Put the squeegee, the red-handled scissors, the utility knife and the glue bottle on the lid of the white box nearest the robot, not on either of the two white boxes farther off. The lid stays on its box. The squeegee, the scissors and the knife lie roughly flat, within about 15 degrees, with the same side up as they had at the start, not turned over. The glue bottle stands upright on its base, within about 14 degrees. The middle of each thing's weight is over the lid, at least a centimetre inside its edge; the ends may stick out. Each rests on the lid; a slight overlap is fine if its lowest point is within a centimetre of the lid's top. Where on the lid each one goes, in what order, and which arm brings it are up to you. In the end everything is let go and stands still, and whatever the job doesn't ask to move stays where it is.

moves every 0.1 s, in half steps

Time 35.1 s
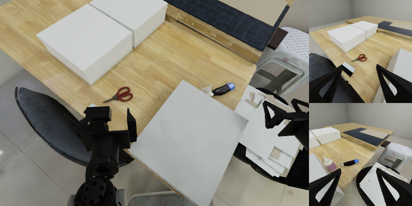C565 R604606304493535593600500508089e610595145 L481608294494538592600499507089e500595136

L499506510
L500512522500502498500
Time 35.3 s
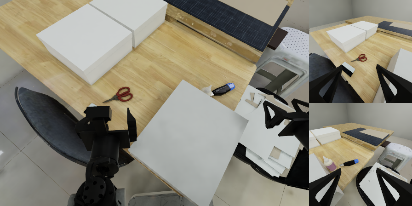C565 R604606304493535593600500508089e610595145 L481609295494538592600499507089e499595137

R496498502 L501522540494514500500
L502526552490524499500e424522557
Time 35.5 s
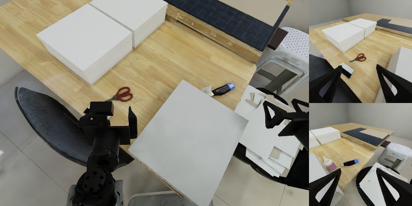C565 R604606304493535593600500508089e610595145 L482612299500542591600498501089e495597141

L496522554490528501500
L495516548490530503500
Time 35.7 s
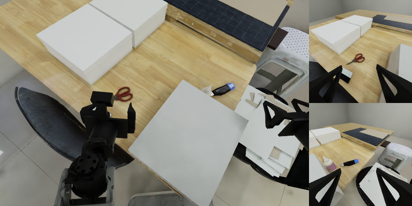C565 R604606304493535593600500508089e610595145 L482615303509546589600499490089e486598147

L495518542488532503500
L497518540488532503500
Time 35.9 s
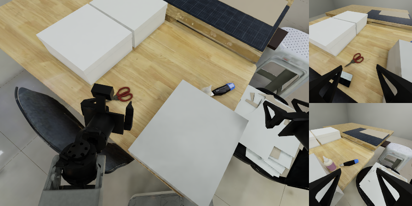C565 R604606304493535593600500508089e610595145 L482617307519550584598499479089e476599153

L497518540488530505500
L495516540488530505500
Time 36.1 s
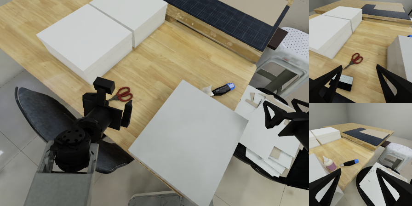C565 R604606304493535593600500508089e610595145 L483620310527555579595499468089e467598159

L495520540487532507500
L491520541489532507500
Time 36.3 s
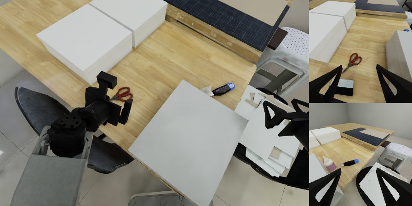C565 R604606304493535593600500508089e610595145 L484623314535559572590499457089e459597166

L489524541489534509500
L487526541489534511500
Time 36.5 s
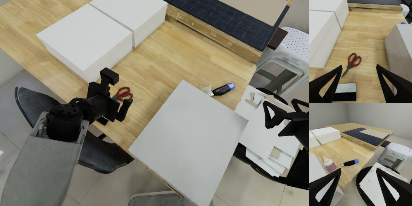C565 R604606304493535593600500508089e610595145 L484626316543564564584498445089e451594173

L485530543489534511500
L483532545491532511500
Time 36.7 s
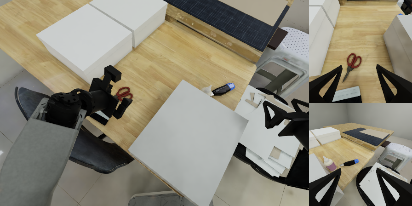C565 R604606304493535593600500508089e610595145 L484630319547567557578498437089e445592180

L481542543495522510500
L485550541500514506500
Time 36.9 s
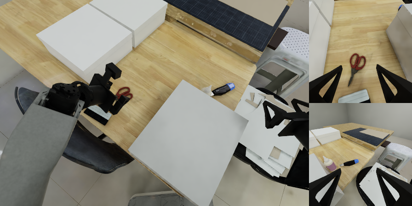C565 R604606304493535593600500508089e610595145 L481635324549571551571501430089e441589188

L494542526500506502500
L503532508
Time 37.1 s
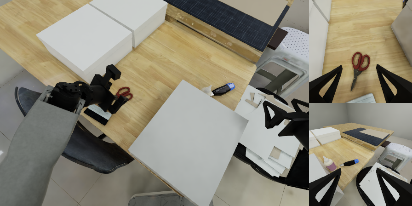C565 R604606304493535593600500508089e610595145 L480640325549572549570501429089e441589191

L506510504
L506504502
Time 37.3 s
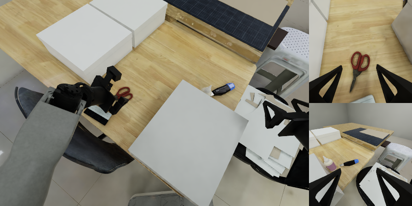C565 R604606304493535593600500508089e610595145 L481641325549572549570500429089e442589191

L506498502
L506498502
L506498502
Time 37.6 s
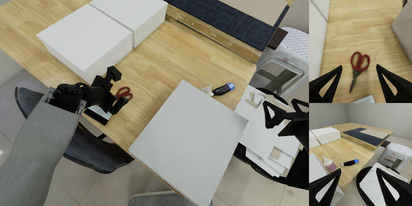C565 R604606304493535593600500508089e610595145 L481641325550572549570500429089e442589191

L504498502
hold
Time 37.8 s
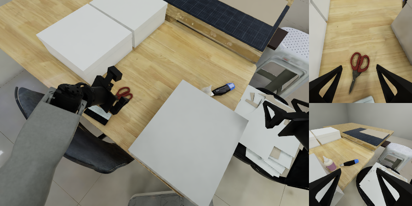C565 R604606304493535593600500508089e610595145 L481641325550571549570500428089e442590191

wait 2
L508508507
L515516511500502500500
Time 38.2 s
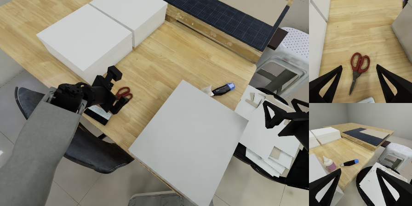C565 R604606304493535593600500508089e610595145 L482642326550571549570500428089e443590192

L523526516
L523532518500504500500
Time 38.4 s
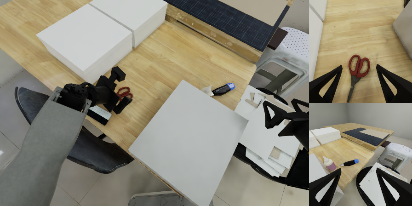C565 R604606304493535593600500508089e610595145 L484644327551571549569500428089e444590194

L513528511
L504520506
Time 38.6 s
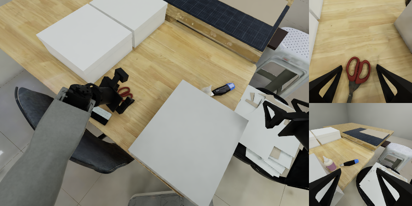C565 R604606304493535593600500508089e610595145 L486647329552571548568500427089e446591196

L500512502500500500460
L496508500500500500460
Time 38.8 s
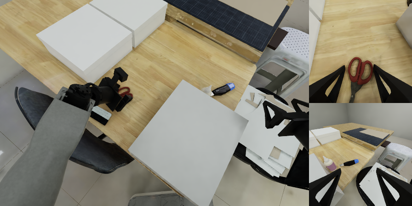C565 R604606304493535593600500508089e610595145 L485647330551571549568501427069e446591196

L502506496498500500460
L502506494498500500460
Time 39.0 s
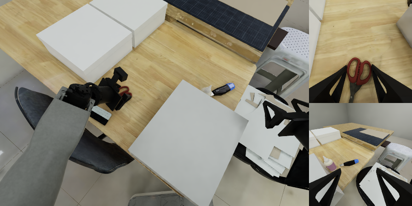C565 R604606304493535593600500508089e610595145 L485647330551571549569501427064e446591196

L502504496498500500460
L504504496498500500460
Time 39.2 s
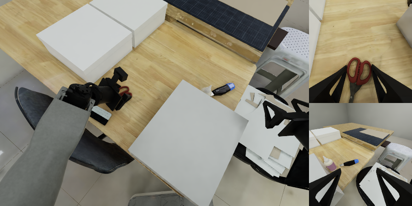C565 R604606304493535593600500508089e610595145 L485647330551571549569501427064e446591196

L502504496
L502504496
L500504496
L500504496
L500504496
L502502496
L502502496
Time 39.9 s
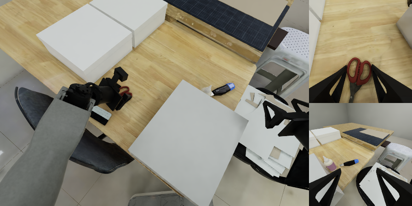C565 R604606304493535593600500508089e610595145 L485647330551571549569501427064e446591196

hold
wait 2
L500490498
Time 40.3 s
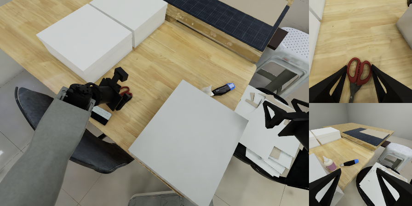C565 R604606304493535593600500508089e610595145 L485647330551571549569501427064e446591196

L500476496
L509444487
